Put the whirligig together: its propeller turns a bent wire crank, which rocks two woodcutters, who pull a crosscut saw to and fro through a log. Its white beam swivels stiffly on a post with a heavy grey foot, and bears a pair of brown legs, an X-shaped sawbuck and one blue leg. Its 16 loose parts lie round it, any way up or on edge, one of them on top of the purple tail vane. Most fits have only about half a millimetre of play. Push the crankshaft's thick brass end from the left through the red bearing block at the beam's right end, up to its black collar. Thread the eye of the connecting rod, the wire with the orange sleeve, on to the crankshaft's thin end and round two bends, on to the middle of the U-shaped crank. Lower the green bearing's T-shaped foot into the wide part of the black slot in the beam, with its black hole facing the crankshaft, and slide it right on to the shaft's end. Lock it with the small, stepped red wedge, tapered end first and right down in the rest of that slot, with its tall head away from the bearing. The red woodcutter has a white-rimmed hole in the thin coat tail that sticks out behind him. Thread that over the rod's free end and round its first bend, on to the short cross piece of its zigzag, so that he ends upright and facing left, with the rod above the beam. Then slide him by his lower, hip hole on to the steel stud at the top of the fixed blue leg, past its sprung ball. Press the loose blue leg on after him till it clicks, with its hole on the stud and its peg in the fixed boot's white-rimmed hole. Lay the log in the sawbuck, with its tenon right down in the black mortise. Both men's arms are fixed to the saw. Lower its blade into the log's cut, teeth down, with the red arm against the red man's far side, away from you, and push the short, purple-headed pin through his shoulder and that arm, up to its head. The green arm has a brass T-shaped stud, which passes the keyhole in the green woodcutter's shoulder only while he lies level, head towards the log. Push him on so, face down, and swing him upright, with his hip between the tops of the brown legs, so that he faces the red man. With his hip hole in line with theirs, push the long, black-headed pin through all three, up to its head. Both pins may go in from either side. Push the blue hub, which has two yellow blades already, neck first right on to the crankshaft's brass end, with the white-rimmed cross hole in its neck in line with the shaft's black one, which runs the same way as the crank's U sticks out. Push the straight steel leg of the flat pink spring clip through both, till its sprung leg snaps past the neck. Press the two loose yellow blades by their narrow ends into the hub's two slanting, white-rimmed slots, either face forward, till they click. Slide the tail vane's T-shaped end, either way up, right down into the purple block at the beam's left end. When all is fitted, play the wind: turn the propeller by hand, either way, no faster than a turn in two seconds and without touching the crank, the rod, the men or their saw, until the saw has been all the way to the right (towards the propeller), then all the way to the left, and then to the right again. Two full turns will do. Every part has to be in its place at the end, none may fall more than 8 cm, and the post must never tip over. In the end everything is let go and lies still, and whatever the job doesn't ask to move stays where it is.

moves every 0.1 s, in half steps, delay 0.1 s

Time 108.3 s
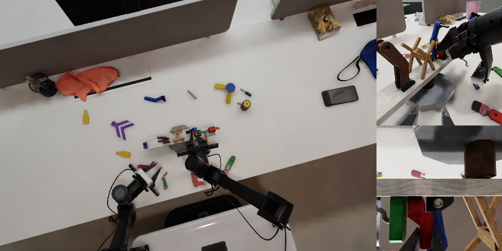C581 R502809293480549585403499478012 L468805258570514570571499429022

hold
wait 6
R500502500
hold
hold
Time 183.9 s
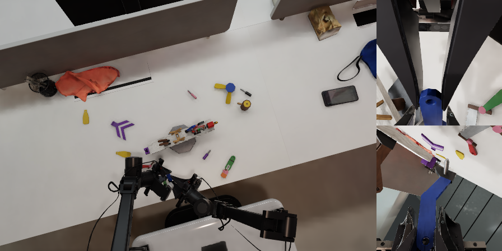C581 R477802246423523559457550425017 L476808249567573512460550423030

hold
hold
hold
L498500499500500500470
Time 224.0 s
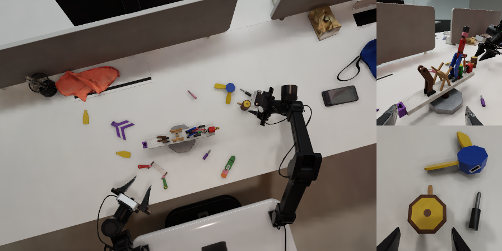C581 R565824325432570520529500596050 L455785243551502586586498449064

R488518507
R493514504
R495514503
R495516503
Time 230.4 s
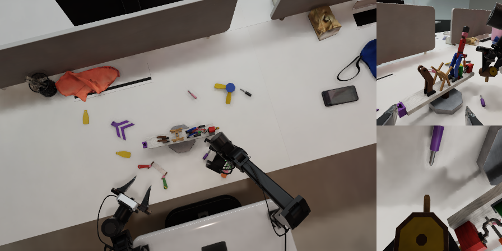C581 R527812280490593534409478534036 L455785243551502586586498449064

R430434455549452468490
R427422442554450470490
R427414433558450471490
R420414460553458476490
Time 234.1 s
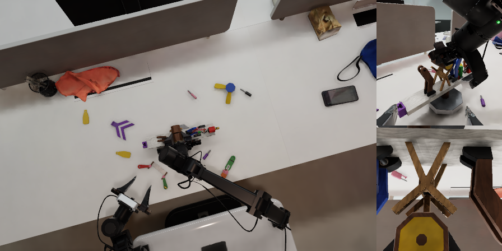C581 R485796292485570570402500480036 L455785243551502586586498449064

R498506499
R500506500
R500504500
R500504500
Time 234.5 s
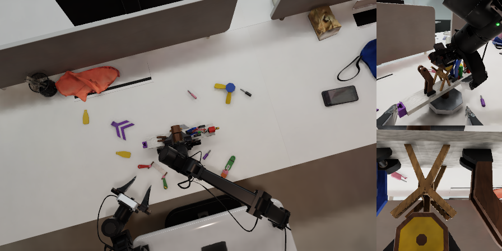C581 R485797292486570570402500480036 L455785243551502586586498449064

hold
R500502500
R500502500
hold
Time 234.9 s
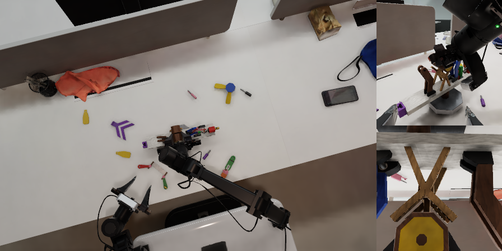C581 R485798292486570570402500480036 L455785243551502586586498449064

hold
hold
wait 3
R500500500
R500504500
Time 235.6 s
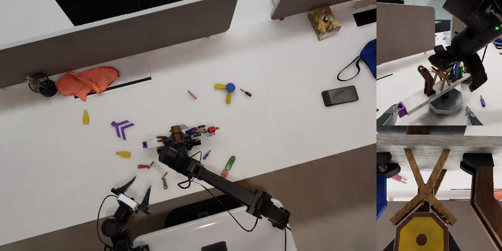C581 R485799292486570570402500480036 L455785243551502586586498449065

R500506500
R500506500
R500504500
R500504500
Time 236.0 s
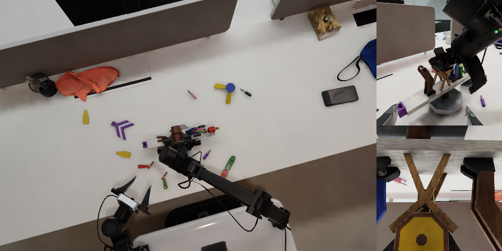C581 R485800292486570570402500480036 L455785243551502586586498449064

R500504500
hold
hold
hold
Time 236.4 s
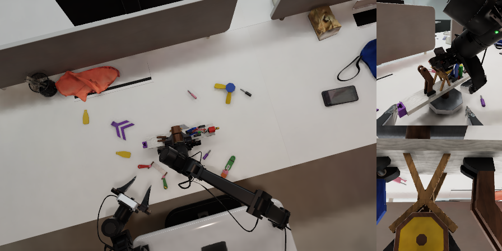C581 R485800292485570570402500480036 L455785243551502586586498449065

hold
R500502500500500500514
R500502500500500500512
R500502500500500500510
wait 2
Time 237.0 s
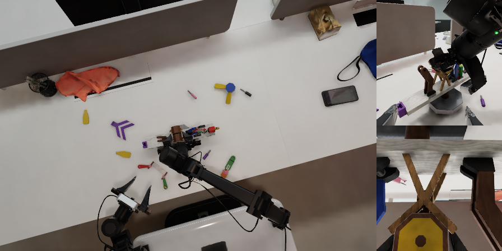C581 R485800292485570570402499480046 L455785243551502586586498449065

hold
R502494492
R502488484
R506474473
R507464467
R510462463
R510462463
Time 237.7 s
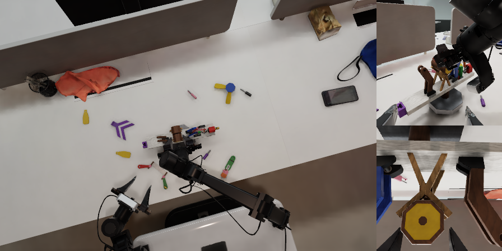C581 R486795286485570570402500479046 L455785243551502586586498449064

R510464465
R509466469
R507478483
R506488493
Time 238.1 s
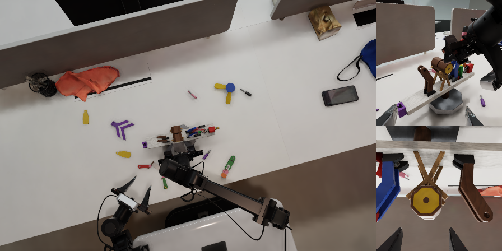C581 R487790281485570570402500479046 L455785243551502586586498449064

R504494499
R502494499
R502496499
R502496501
R500496500
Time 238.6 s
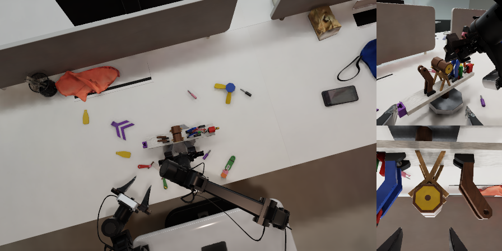C581 R487790280485570570402500479046 L455785243551502586586498449065

hold
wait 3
R515488504495506511500 L505512512486498492500
R531478507490514522500 L510524522470494481500
R554462509482526543500 L520550531448488473489
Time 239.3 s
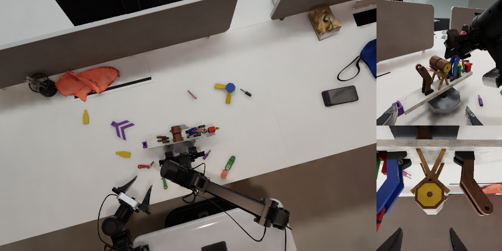C581 R489787281484570570402494483046 L456787244551506586586490450064

R568458509476534555500 L528568533432482470489
R576454503471538566500 L534588520420478475485
R578452497469538572500 L536596506416476480490
R571464493468538574500 L536600490414474494486
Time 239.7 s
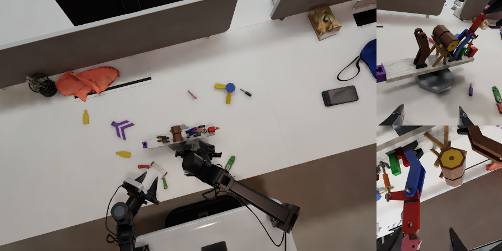C581 R506777282473572564410457510046 L463800248545538581586459471046

R562472493466538574500 L533598478415474505490
R543494504466538574500 L525592472417472520488
R527510514466536576500 L518590468420472531492
R517518521465534577500 L510574463429476544500
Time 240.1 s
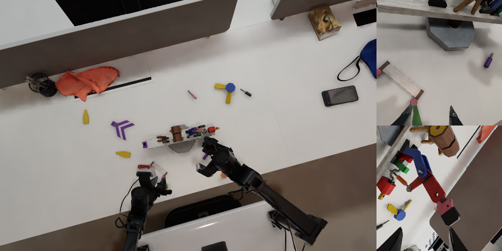C581 R518775282458568560443429541046 L471817245528578556592462506031

R517514521465532579500 L504562455438480551500
R520508518465528579500 L495538459455486548500
R523508515465526579500 L489524466468490541500
R529506506464522581500 L489510480483494524500
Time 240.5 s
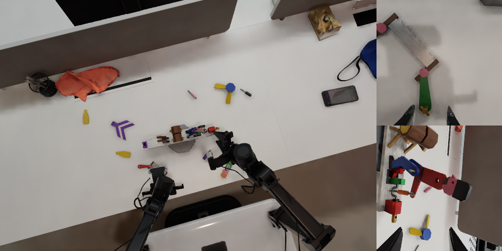C581 R525779286442557558490424564046 L473825239500595530598493520030

R535504500464520583500 L489504488492494512500
R541500489464516583500 L491500493496496505500
R543500479464512583500 L494498498
R550504462462504583500 L494500498
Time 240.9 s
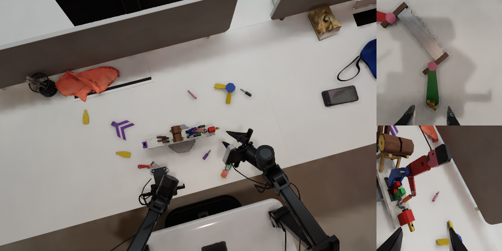C581 R534782284427537558534447577046 L472826238496596527598498522030

R554508449460500580500 L495500496
R550510435463492573500 L497500497
R544512427465488565500
R531510436474488547500
